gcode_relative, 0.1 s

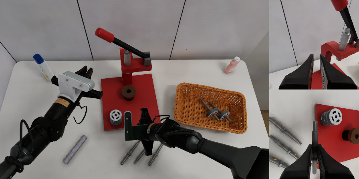R 253 -15 125, 30 38 -88, 93 7 35, 10. L 388 148 339, 92 -35 -17, -36 -93 0, 12. Camera 6 5 927, 47 -1 -88, -2 -100 0

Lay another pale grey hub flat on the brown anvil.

T1 G91 G1 X3.7 Y-4.6 Z2.3 A1.9 B-0.1 C-2.4 S0.0
T2 G91 G1 X-0.8 Y-4.3 Z-12.7 A0.5 B0.8 C-0.6 S22.2
